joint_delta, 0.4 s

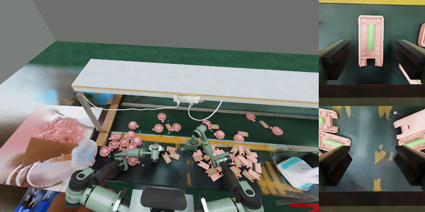R joints 147 -84 -102 -94 39 140 47, 400 -213 107, 0 1 -100, 0 -100 -1, 60. L joints 37 101 -32 -93 -25 112 -85, 430 61 51, 35 -1 -94, 0 -100 1, 61. Camera -57 21 1251, 64 3 -77, 8 -100 2

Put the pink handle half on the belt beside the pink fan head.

R500500500500500500500501 L508479530535495440496502
